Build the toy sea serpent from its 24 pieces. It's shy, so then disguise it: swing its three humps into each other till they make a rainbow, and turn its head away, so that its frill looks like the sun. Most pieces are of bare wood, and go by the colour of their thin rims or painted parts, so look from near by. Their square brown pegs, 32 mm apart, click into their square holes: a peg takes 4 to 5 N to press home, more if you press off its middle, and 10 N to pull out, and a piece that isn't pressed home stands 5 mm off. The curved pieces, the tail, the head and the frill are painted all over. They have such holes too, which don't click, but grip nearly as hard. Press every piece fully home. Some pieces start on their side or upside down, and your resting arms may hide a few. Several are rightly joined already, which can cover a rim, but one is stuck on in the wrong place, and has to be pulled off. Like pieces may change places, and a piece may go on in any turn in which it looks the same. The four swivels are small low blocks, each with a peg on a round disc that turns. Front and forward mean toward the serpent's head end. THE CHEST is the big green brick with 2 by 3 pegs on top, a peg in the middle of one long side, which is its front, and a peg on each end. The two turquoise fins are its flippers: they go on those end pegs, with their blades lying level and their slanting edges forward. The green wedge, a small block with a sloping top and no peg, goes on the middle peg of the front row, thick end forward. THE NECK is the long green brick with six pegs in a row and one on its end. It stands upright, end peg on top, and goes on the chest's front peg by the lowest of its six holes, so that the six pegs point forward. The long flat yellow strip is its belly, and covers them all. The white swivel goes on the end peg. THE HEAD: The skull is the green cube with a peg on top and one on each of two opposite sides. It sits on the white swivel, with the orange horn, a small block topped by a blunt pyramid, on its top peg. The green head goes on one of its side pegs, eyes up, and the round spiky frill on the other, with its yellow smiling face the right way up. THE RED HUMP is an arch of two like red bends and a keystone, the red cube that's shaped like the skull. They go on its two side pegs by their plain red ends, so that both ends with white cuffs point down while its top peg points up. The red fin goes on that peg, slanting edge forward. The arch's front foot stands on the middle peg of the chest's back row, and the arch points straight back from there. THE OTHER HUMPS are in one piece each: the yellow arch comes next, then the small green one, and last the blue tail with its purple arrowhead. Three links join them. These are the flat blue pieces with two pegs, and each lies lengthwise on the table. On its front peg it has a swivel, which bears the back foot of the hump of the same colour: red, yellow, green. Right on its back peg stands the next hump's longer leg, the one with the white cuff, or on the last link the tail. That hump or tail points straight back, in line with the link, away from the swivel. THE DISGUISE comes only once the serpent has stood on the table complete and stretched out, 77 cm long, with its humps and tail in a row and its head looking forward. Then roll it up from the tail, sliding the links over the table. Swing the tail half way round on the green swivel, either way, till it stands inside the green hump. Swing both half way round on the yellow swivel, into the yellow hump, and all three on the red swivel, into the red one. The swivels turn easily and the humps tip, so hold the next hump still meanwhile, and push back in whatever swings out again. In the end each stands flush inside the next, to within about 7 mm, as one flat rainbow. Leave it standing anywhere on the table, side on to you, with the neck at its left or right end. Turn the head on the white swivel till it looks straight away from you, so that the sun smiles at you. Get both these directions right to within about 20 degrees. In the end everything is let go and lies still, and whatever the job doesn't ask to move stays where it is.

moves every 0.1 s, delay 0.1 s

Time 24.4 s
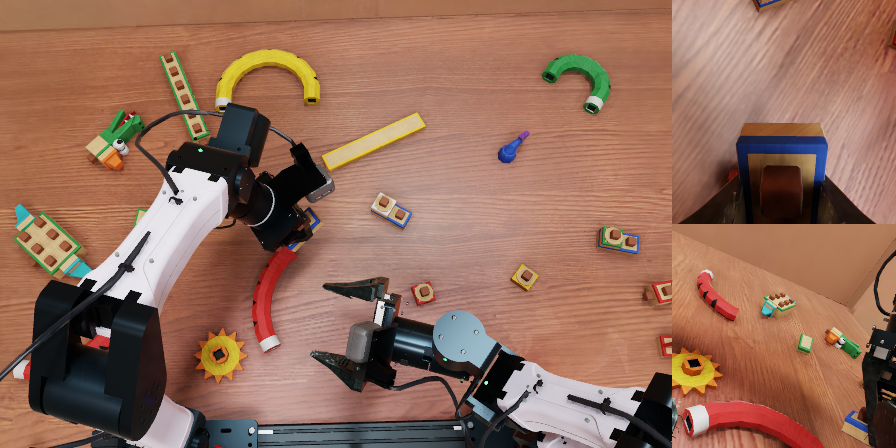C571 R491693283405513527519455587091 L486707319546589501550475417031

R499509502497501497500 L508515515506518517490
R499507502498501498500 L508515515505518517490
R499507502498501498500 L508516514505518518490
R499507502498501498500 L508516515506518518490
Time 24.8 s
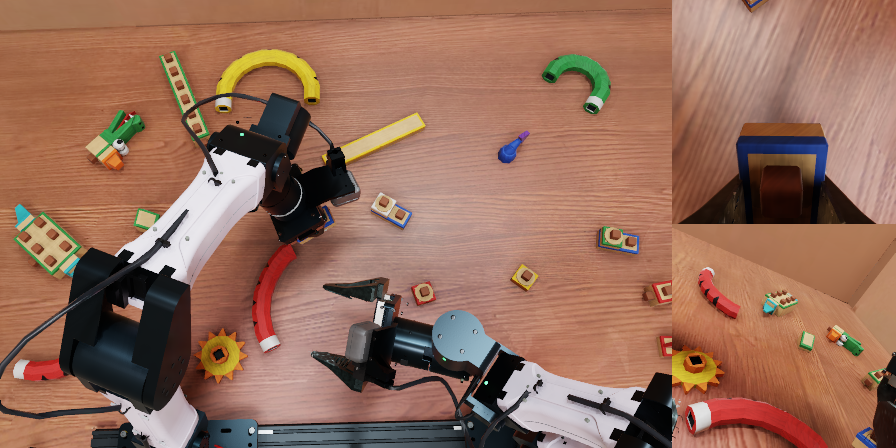C571 R491693283405514527518455587091 L490712322530595498534488407031

R499507502498501498500 L508516515506518518490
R499507502498501498500 L507515515506518518490
R499507502498501498500 L507515515506518518490
R499506502 L506524514505517517490
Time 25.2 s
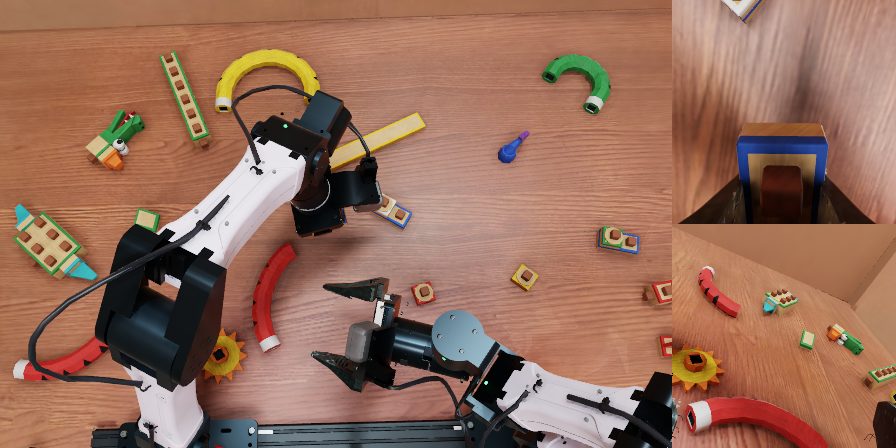C571 R491694283405515527518455588091 L494715325516599500518497402031

R499503502 L505531513504516516490
L501527508502511513490
L498525506501506509490
L496520504501502505490
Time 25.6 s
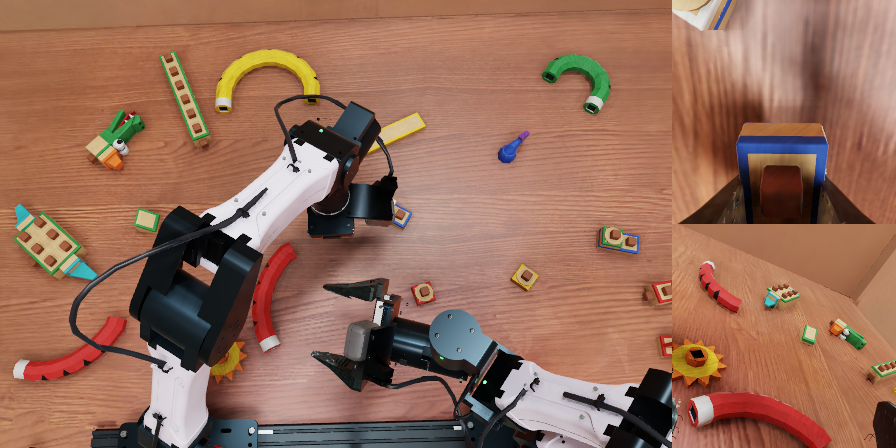C571 R491695283405516528518456588091 L496723326503600501503501400031

L495522501500501504490
L493526494497500505490
L492526492496500506490
L492524493496500505490
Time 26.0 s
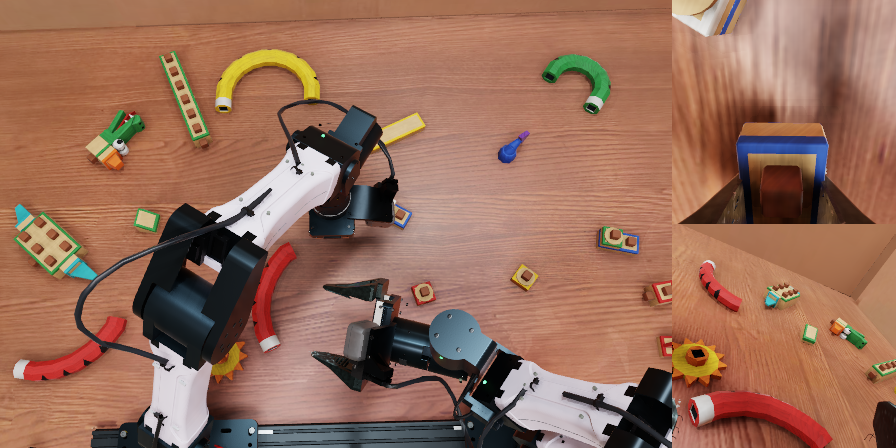C571 R491696283405516527518456588091 L496726328503600503501503400031

L493522493496500505490
L494522493496500504490
L494519494496500504490
L495514495497500504490
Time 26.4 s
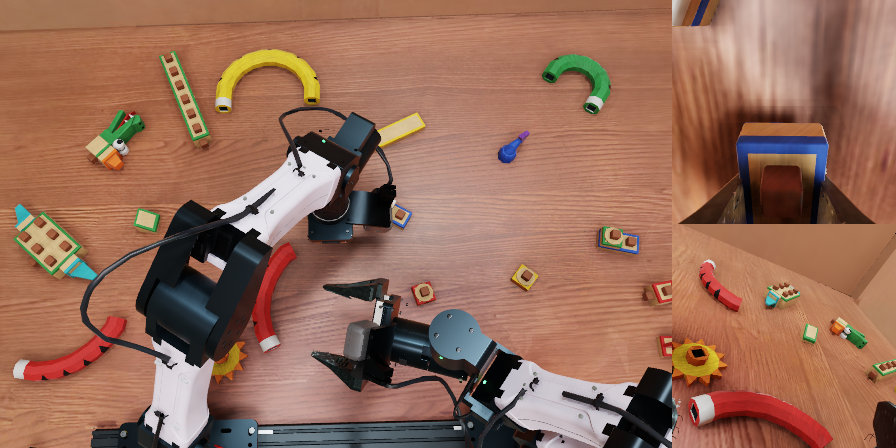C571 R491696283405517527518456588091 L495729327502600502501502400031

L496509497498500503490
L496509498498500503490
L496509498498499503490
L496509498498499503490
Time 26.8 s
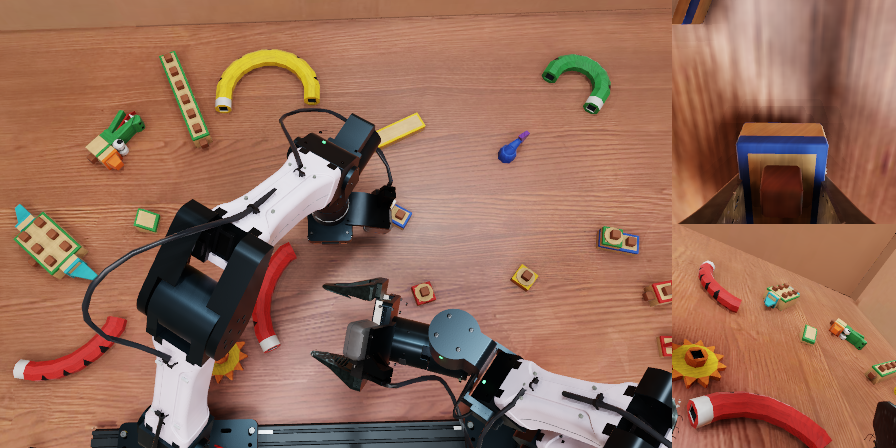C571 R491695283405516528518456588091 L495729327502600502501502400031

L496509497498499503490
L496509497498499503490
L496509498498499503490
L496509498498499503490
L496509498498499503490
L497509497498499503490
L497509497498499503490
L497509498498499503490
L497509498498499503490
L497508497498499503490
L497508498
L497508498
L497508498
L497507498
L497507498
L498506498
L498505498
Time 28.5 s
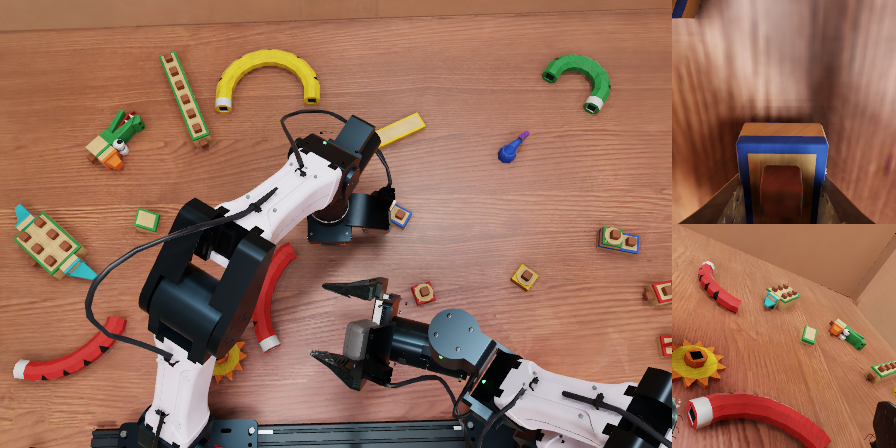C571 R491695283405516528518456588091 L495730327501600502501502400031

L498505498
L498505498
L498504498
L498504498
L499504498
L499504498
L499503498
L499503498
L499503498
L499503499
L499503498
L499503499
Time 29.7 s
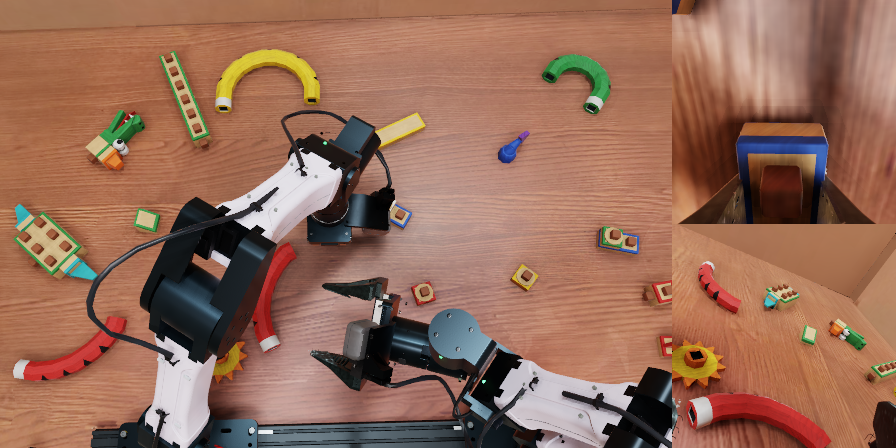C571 R491695283405516528518456588091 L495731327500600501501501400031

hold
hold
hold
hold
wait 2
